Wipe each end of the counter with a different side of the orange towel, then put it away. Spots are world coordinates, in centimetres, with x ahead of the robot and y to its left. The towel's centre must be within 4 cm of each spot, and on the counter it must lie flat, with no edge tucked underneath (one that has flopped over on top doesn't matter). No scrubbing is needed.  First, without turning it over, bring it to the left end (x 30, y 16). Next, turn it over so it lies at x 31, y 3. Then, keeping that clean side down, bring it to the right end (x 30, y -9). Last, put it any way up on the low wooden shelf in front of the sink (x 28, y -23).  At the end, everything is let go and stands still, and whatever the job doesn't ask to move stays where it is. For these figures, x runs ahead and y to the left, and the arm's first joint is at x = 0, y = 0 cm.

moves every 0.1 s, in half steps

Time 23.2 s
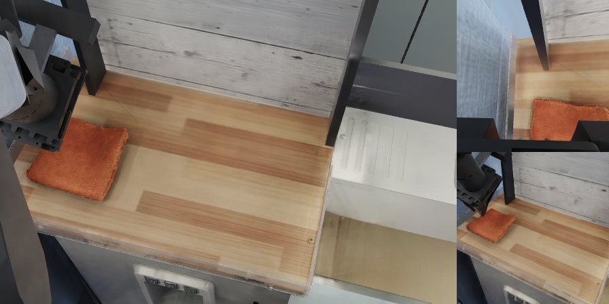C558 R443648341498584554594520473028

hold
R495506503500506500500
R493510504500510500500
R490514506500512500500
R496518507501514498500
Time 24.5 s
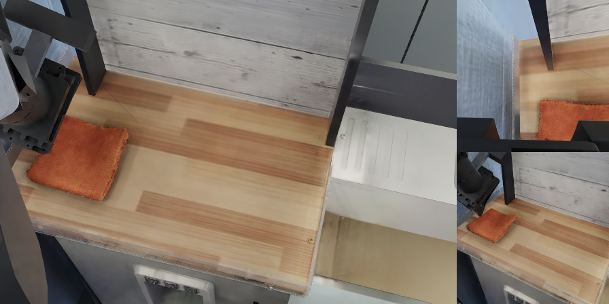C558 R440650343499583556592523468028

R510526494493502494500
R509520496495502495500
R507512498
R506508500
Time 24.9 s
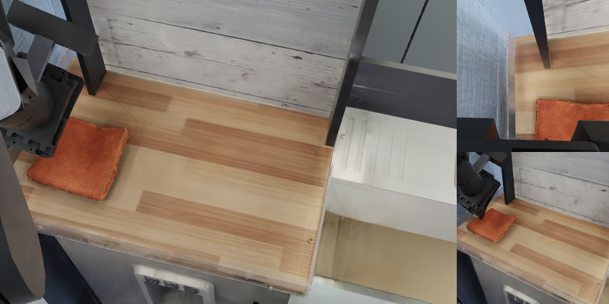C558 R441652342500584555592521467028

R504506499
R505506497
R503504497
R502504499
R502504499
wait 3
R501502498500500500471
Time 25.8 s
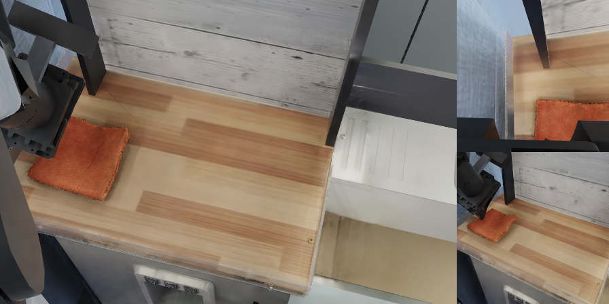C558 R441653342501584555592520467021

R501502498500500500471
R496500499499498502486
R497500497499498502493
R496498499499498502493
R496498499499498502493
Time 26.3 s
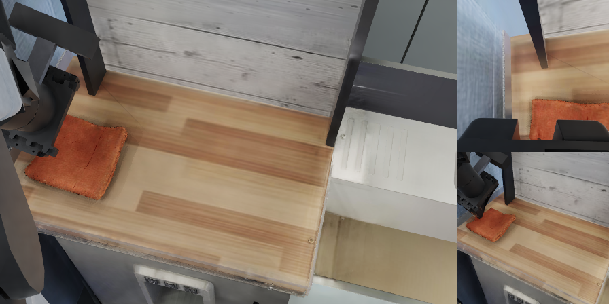C558 R441653342502584555592520467007

R499456502503496511493
R505416505507496521493
R507374512513494528493
R499338535523492535493
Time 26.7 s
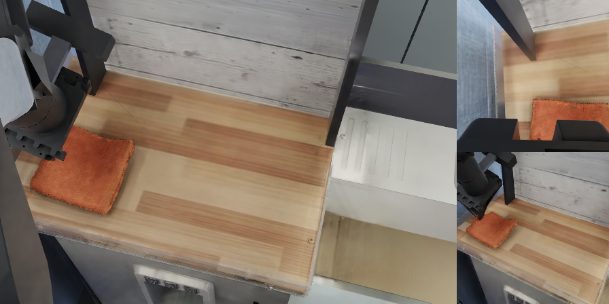C558 R445647338497587549591523465007

R485358546527492530493
R487366548529490531493
R497380532525490532493
R518394526524490534493
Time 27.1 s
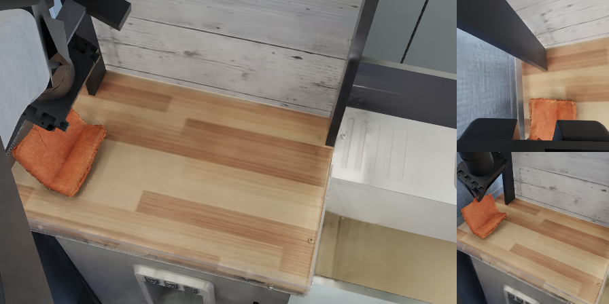C558 R446635341485583553587537467007

R526402528527488536493
R534420520526488526493
R541436509522488516493
R548450499521488508493
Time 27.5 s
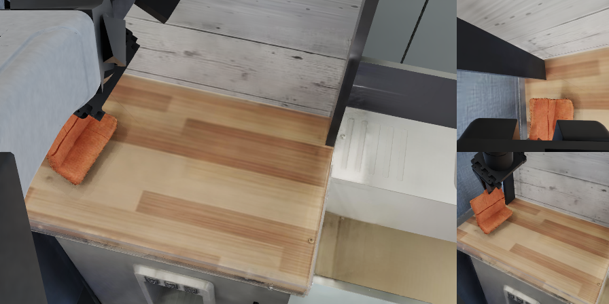C558 R454629342474578557581549469007

R556462491517490505493
R562474486516490502493
R565484482512492501493
R567490481513490499493
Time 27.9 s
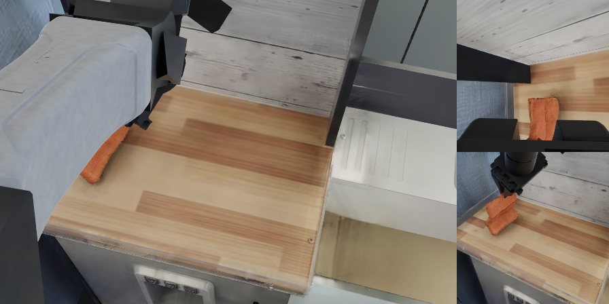C558 R465630340473576559580552470007

R569492482513490499493
R569504482513490497493
R569518482511490497493
R549518487509490498493
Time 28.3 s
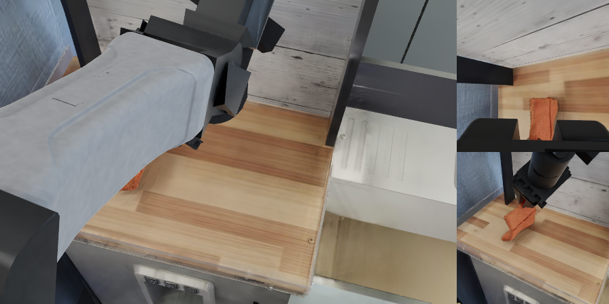C558 R477633336472575560580553471007

R548526490509490498493
R552528493511490499493
R563538490509492498493
R543524493509492496493
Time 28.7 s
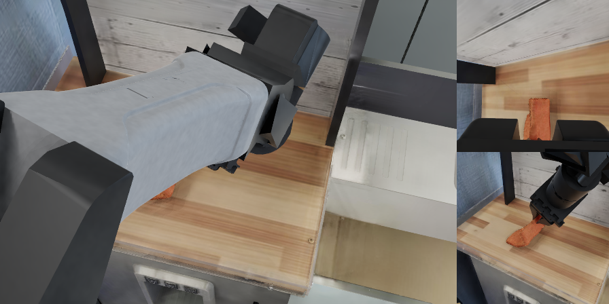C558 R486640333471575559579554471007

R543524495509492496493
R551528497509494496493
R557532495509496496493
R560536494508496494493
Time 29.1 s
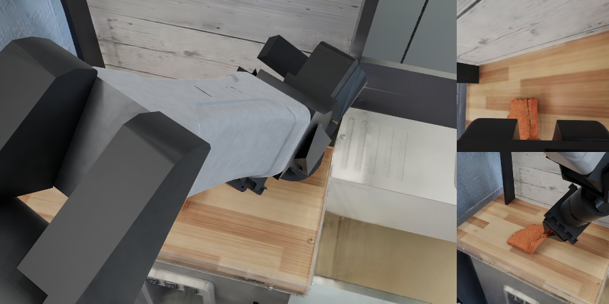C558 R493647330470574560579554472007

R559534495510494494493
R544524498508494494514
R529504506508494494513
R523490513509494490512
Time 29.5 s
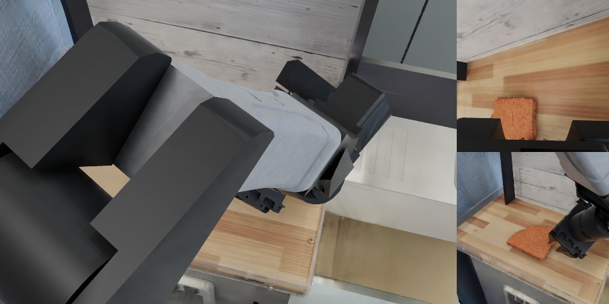C558 R497653328468574559579556474022

R521486514509498490500
R521484516508498492500
R521484516508500492500
R519484514508500494500
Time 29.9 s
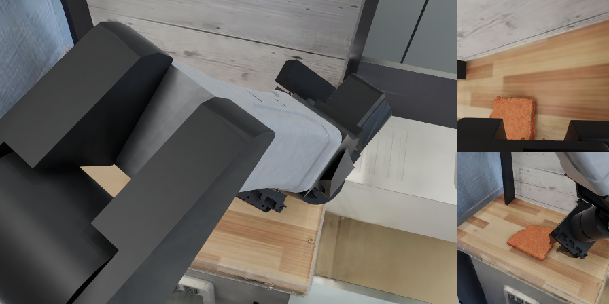C558 R497653328468574560580555475021

R524468511504500485500
R528454505501500475500
R516448502497500464500
R505446504496500455500
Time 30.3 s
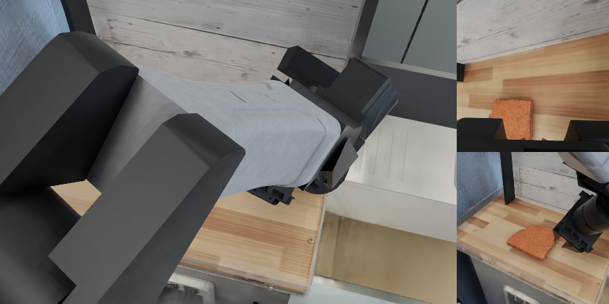C558 R500648329476576560585546475021

R480460505490500454512
R458480501485504455512
R450498493484508460515
R455510483482512466507
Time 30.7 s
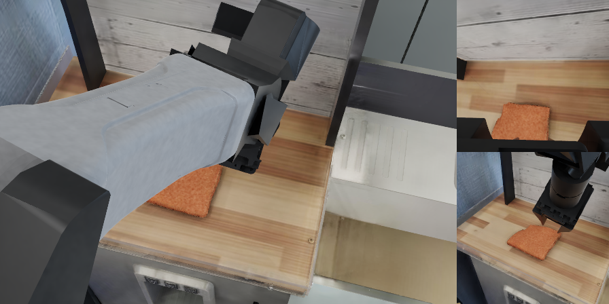C558 R494642332491581557595524480039

R468512481483516471505
R486510482489516480500
R488506482490514483508
R488506484492512483508
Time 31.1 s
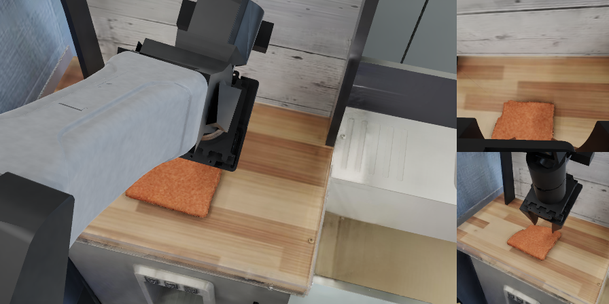C558 R491643332502585553596512477047

R479504486494510484505
R479504484494510486500
R481504485495510486500
R481506485495508486500
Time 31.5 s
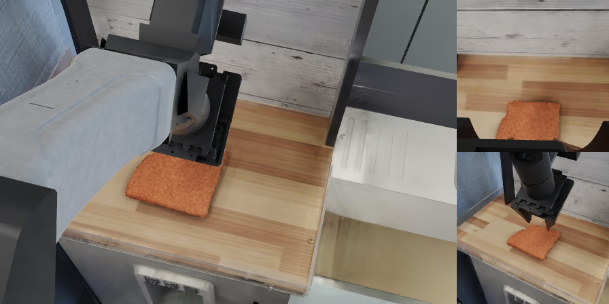C558 R487643333508585552597505476050

R484506483495508488500
R490506483496508493500
R497506482497508495500
R497504482497506497500
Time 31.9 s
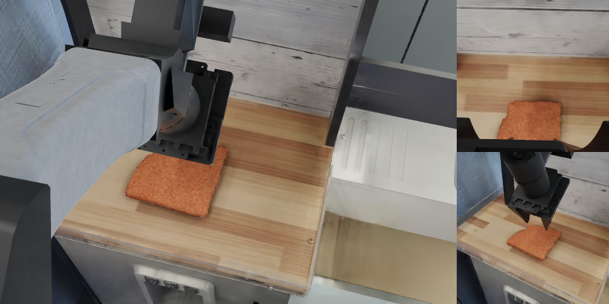C558 R487643333512585551597501475050

R495506482
R492504483
R494504484
R496504491
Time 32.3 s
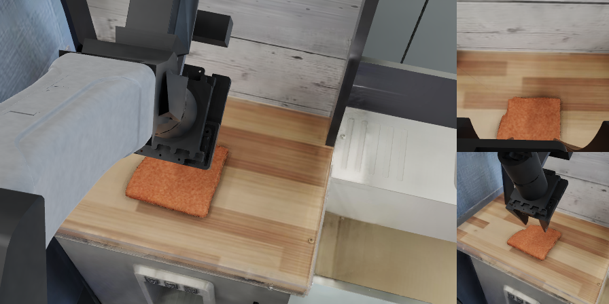C558 R486643331513586550596500474050

R497502495
R497502497
hold
hold
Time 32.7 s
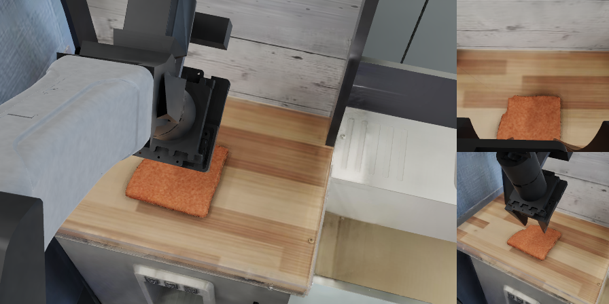C558 R486643331514586550596500473050

hold
R494524498
R490548499
R490558497
R493556496
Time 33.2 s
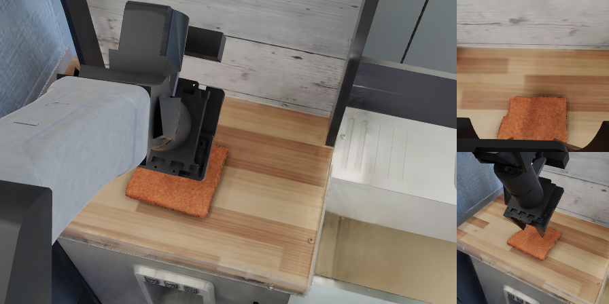C558 R485648331514584552597501474050

R497556495494502500500
R499554498
R510540494
R520526489493500502500
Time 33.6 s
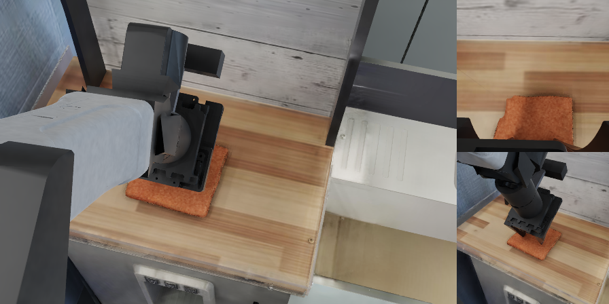C558 R484653331514584552596500473050

R544518485
R566518479
R582518473494496500500
R585520471494492500500
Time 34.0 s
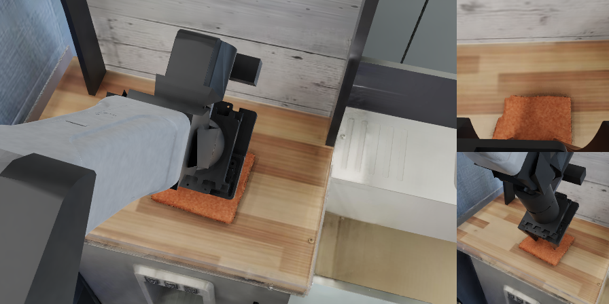C558 R495653328516584552595501469050

R573520474494490500500
R568518477494488500500
R572518478494490500500
R565518482492492500500
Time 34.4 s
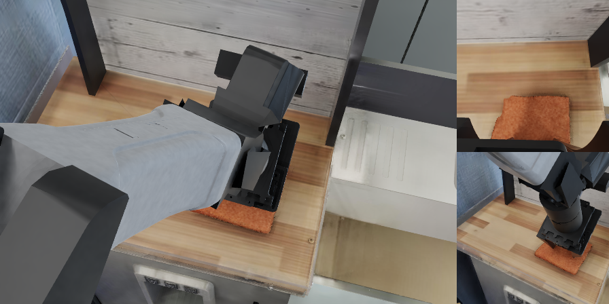C558 R506653325515584553595502470050

R552518485492492500500
R530488489491492502500
R521458491494494500500
R532454496498494499489
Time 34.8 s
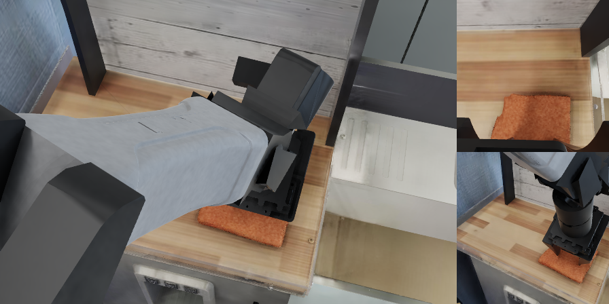C558 R508653320511588546596503471045

R552452508506496493489
R560454516511496491500
R545462518510494492500
R537472516510494494489
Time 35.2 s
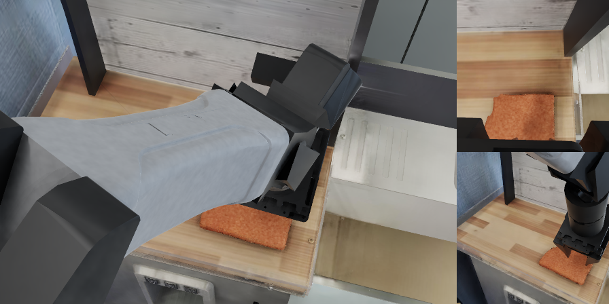C558 R513650318513588545596501471035

R537478516510494494489
R537480516510494494500
R537482516509494496500
R539484517509494496500
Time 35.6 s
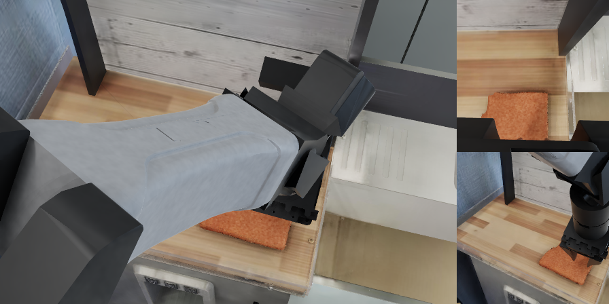C558 R515649317513588546596501471028

R539486517509494496500
R535490518507494496500
R528490520507494498500
R525490521507496498500
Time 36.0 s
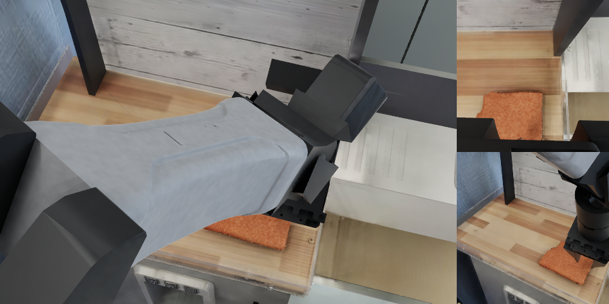C558 R517649316513587547596501472028

R525490521507496498500
R525490521507496498500
R525490521507496498500
R518490517505498497500
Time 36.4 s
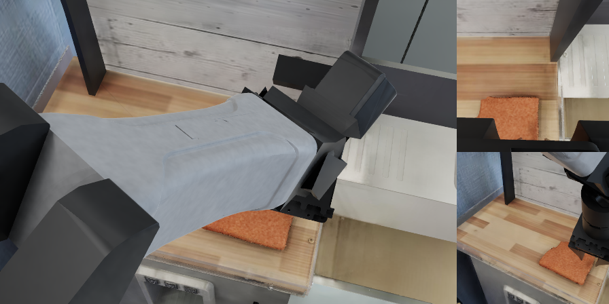C558 R519648318513586549596501472028

R509494511
R505498504
R502502501
hold
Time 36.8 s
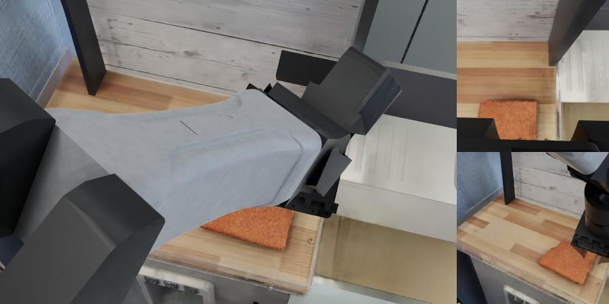C558 R520648319513586550596501473028

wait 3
R500508500500496500500
R498514499500492500500
R496518499500490500500
R493522496498492501500
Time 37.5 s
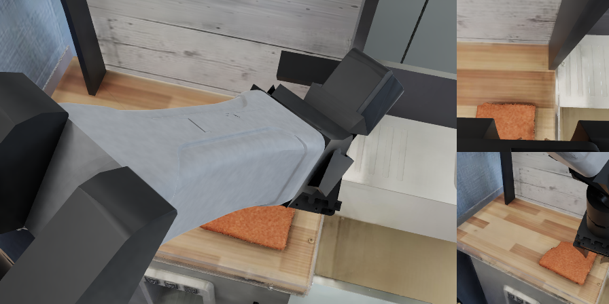C558 R521649321513585551597500476028

R489526493497494503500
R489530489497496503500
R487526488
R482524481495498505500
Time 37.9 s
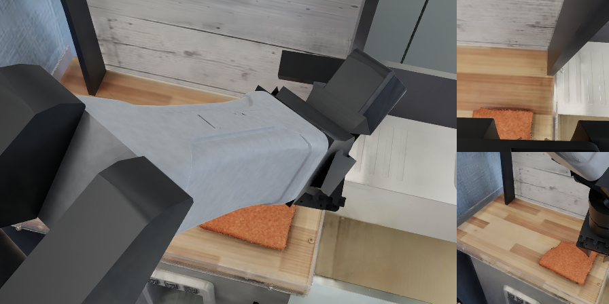C558 R522649322513584553597498478028

R477526477492500506500
R479526478492500506500
R479526478494500509500
R479526478492500508500
R482520483494500507500
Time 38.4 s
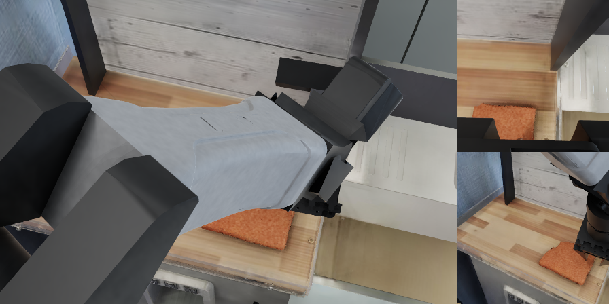C558 R521652321512585551597500478028

R489510489
R493504494
R497500497
hold
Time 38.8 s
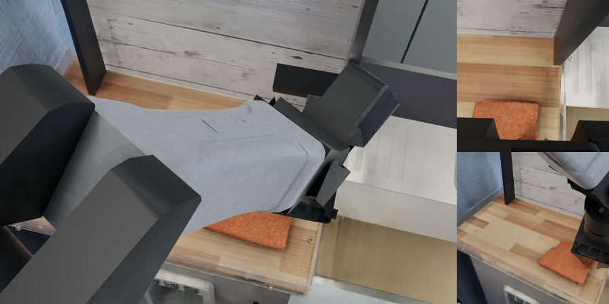C558 R520653319511586550597501478028

hold
R498498499500500500471
R500498500500500500471
R500498500501500498486
